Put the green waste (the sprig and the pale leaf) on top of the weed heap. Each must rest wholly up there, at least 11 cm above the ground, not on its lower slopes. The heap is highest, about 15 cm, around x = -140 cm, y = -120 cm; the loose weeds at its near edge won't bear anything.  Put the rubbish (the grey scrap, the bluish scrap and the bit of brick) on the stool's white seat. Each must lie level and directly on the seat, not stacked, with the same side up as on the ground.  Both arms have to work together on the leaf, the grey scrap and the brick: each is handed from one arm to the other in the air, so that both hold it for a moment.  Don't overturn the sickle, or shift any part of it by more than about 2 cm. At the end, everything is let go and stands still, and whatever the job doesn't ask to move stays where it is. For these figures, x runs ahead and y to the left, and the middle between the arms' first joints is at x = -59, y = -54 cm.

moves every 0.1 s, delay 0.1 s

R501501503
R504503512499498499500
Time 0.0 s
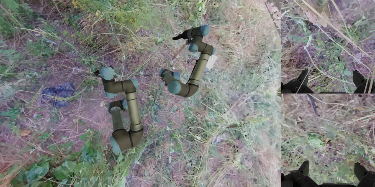C575 R644706426477588541415502448088 L466711323476590537414498450088

R508508525498496497500
R511513539496493495500
R513520550495492493500
R514529561494490492500
R515539568494488492500
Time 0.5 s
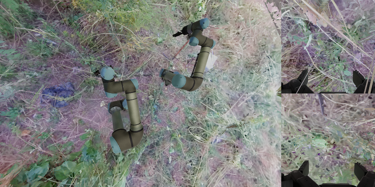C575 R648711441480592534420504440088 L466711323476590537414498450088

R514550574493486492500
R512560576492486491500
R509571576491485490500
R506580573492485491500
R503588567492484491500
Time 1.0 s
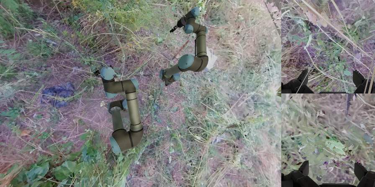C575 R653738474487597519436506424088 L466711323476590537414498450088

R500592560492485492500
R498592551492485492500
R497589542493486493500
R496582533494488494500
R496570524494490495500
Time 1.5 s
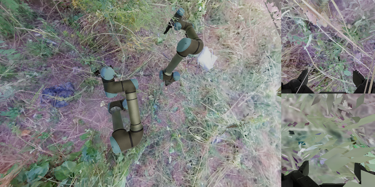C575 R653779499497600505456503410088 L466711323476590537414498450088

R497554516496493497500
R498533509497495498500
R499515504
R499504502
hold
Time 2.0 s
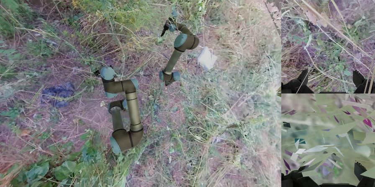C575 R652797504500600500464500407088 L466711323476590537414498450088

hold
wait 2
R499505500500500500474
R499510500500501500474
R499514501500501500475
R499515501500501500491
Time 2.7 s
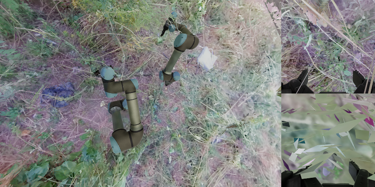C575 R652799505500600500464500407066 L466711323476590537414498450088

R499515501
R499515500500501500500
R499515500
R499515500500502500500
R499515500
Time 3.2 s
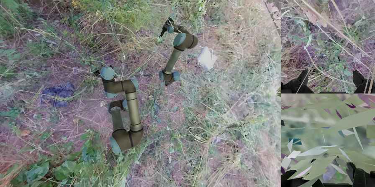C575 R651805505500600500462500407062 L466711323476590537414498450088

R500515499
R500510499
R500508499
R500507500
R500506500
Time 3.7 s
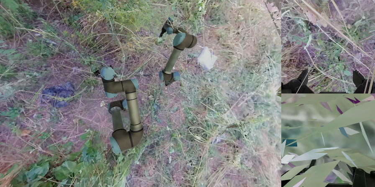C575 R651810505500600500461500408062 L466711323476590537414498450088

R500503499
R500501499500500500460
R500501499500500500460
R500500500500500500460
R500500500500500500460
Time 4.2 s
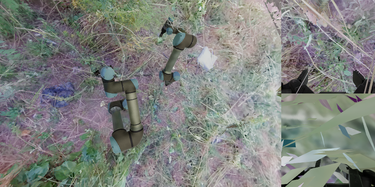C575 R651811505500600500461500408041 L466711323476590537414498450088

R500500500500500500463
R500500500500500500463
R500500500500500500463
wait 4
R500495500
R500489500
R500483500
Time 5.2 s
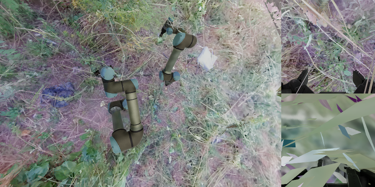C575 R651811505500600500461500408037 L466711323476590537414498450088

R500481501
R500481501
R500482501
R500487501
R500493501
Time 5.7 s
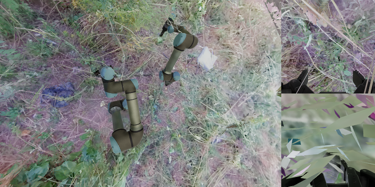C575 R651804505500600500461500408037 L466711323476590537414498450088

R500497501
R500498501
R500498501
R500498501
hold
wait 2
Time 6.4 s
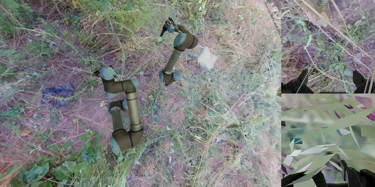C575 R651803505500600500461500408037 L466711323476590537414498450088

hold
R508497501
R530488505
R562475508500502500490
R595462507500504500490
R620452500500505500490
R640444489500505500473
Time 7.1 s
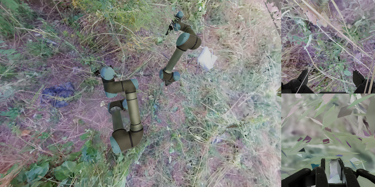C575 R676793507500600500459500409022 L466711323476590537414498450088

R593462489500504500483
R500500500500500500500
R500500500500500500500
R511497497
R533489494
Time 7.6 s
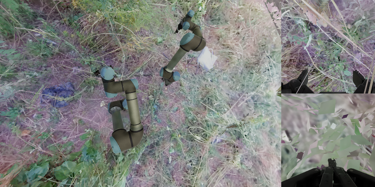C575 R701782505501600500456500410000 L466711323476590537414498450088

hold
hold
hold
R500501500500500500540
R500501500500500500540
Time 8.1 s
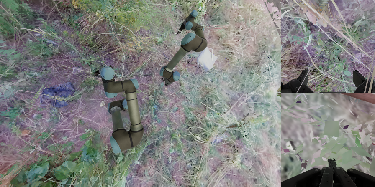C575 R706780505501600500455500411001 L466711323476590537414498450088

R500501500500500500540
R500501500500500500540
R500501500500500500540
R500500500500500500540
R500500500500500500537
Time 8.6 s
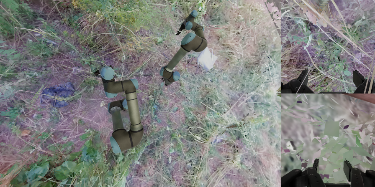C575 R706780505501600500455500411057 L466711323476590537414498450088

R500500500500500500524
R500500500500500500512
hold
hold
R473512504
R412539510500498500500
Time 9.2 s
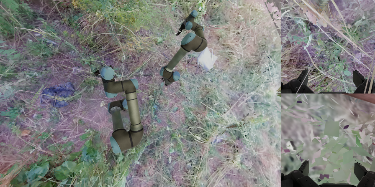C575 R705781505501600500455500411088 L466711323476590537414498450088

R358562508500497500500
R395545502
R430530496500498500500
R474511498
R479508498
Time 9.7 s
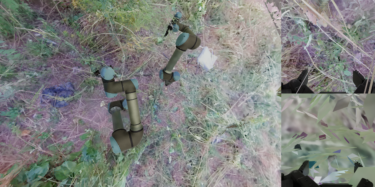C575 R664798506501600500458500409088 L466711323476590537414498450088

hold
hold
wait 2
R500504500500501500474
R500509500500501500474
R501514500500501500475
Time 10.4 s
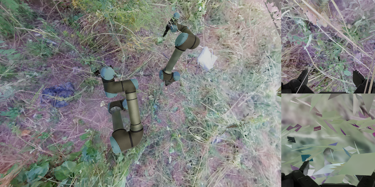C575 R661800506501600500458500409078 L466711323476590537414498450088

R501516499500500500491
R501516499
R500516499
R500516499
R500515499
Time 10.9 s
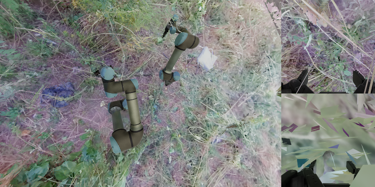C575 R662806506501600500458501409061 L466711323476590537414498450088

R500510500
R500508500
R500508500
R500507500
R500504500
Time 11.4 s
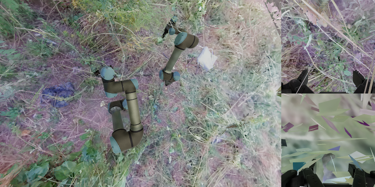C575 R662811506501600500458501409061 L466711323476590537414498450088

R500502500500500500460
R500502500500500500460
R500501500500500500460
R500501500499500500460
R500501499499500500463
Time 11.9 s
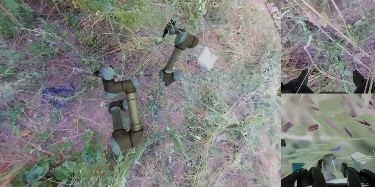C575 R662811506501600500458501409037 L466711323476590537414498450088

R500501499500500500463
R500501500500500500463
hold
hold
hold
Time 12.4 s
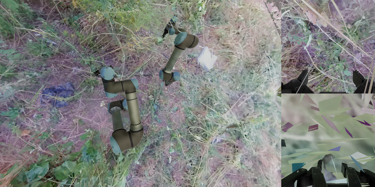C575 R662811506501600500458500409037 L466711323476590537414498450088

hold
R500495500
R500489500
R500483500
R500480501
R500481501
R500481501
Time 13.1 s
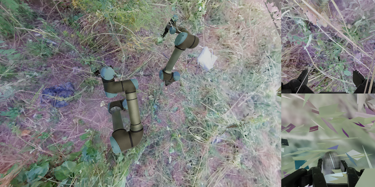C575 R662807505501600499458500409037 L466711323476590537414498450088

R500487502
R500493502
R500497501
R500498501
R500498501
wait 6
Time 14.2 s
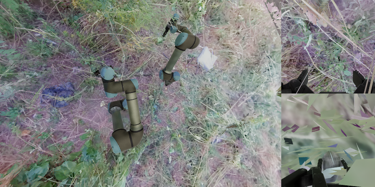C575 R662803506501600500458500409037 L466711323476590537414498450088

R510496501
R537484503500501500490
R577468503500503500490
R615452499500504500490
R643440487500505500490
R597458487500503500490
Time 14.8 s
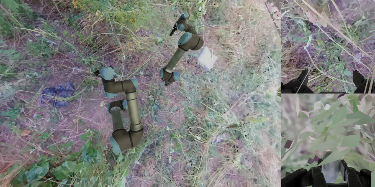C575 R692790506501600500455500411037 L466711323476590537414498450088

R604453473500504500490
R620444455500504500490
R607451460500504500490
R597452449500504500490
R600448434500505501490
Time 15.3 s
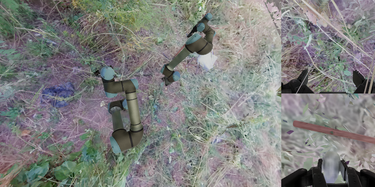C575 R742767492501600500449501414037 L466711323476590537414498450088

R587454441500504500490
R568460442500503500490
R561462438499503500490
R570455425500504500490
R539472452
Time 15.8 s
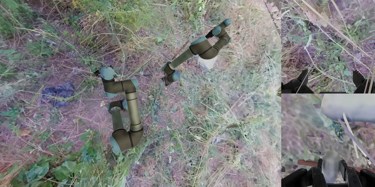C575 R780745462501600500444501417037 L466711323476590537414498450088

R516488479
R503498495
hold
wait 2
R513501490
R547502464500502501490
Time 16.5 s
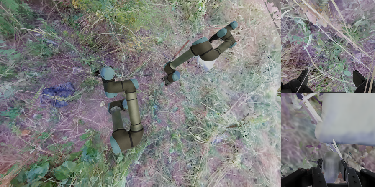C575 R787740453501600500443501418037 L466711323476590537414498450088

R586504429499504501490
R606506402499506501490
R596506397500505500490
R565504421500503500490
R530503461
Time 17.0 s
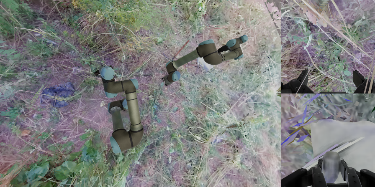C575 R824742419501600500438500422037 L466711323476590537414498450088

R508502491
hold
hold
hold
hold
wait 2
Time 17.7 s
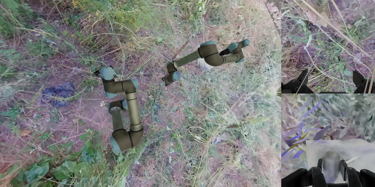C575 R829742413501600500438500422037 L466711323476590537414498450088

hold
R496503502
R492507505500499500490
R489509507500498500490
R489508508500497500490
R489508508500497500490
R489508508500497500490
R493505504
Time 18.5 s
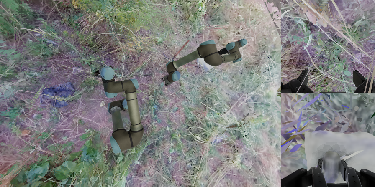C575 R824747416500600500440500420037 L466711323476590537414498450088

R496506502
R497508501
R497507501
R498505501
R500504500
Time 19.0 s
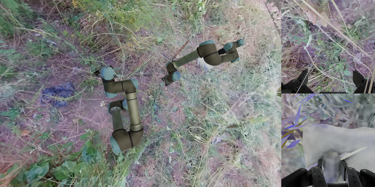C575 R822750417500600500441500419037 L466711323476590537414498450088

R500503500
hold
R499501500500499500540
R499501500500499500540
R500500500500499500540
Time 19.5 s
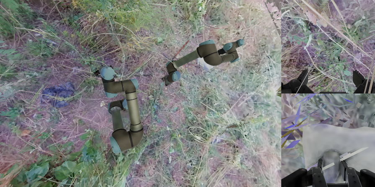C575 R822751417500600500442500419042 L466711323476590537414498450088

R500499500500500500540
R500499500500500500530
R500499500500500500517
R500493500500500500505
R500488500
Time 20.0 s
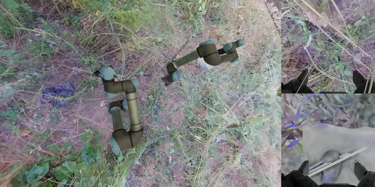C575 R822751417500600500442500419088 L466711323476590537414498450088

R500484500
R500483500
R500483500
R500483500
R500489500
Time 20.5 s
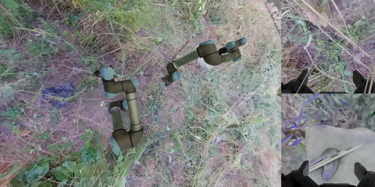C575 R822744417500600500442500419088 L466711323476590537414498450088

R500495500
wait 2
L499500502
L497502507498502499500
L493504516497505498500
L488508524495508496500
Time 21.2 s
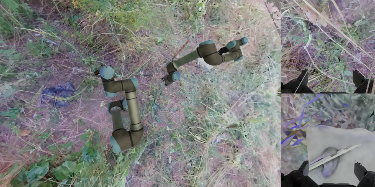C575 R822742417500600500442500419088 L466712325477590536413498451088

L483512532495510495500
L475517538494512494500
L467523542495514493500
L457530544496515491500
L448537544499516490500
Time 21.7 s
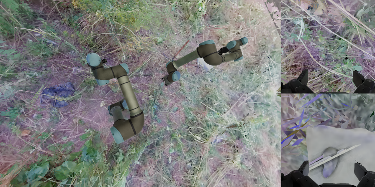C575 R822742417500600500442500419088 L455719340492595531405503467088

L439545542501516490500
L431553536504516490500
L425560529506515490500
L421565520509514490500
L420568511511512491500
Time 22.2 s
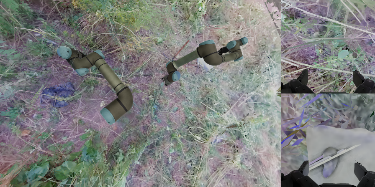C575 R822742417500600500442500419088 L425742357516593535402519493088

L422569502512511493500
L427568495513509495500
L435565489513508496500
L444559485513505497500
L455549484511504498500
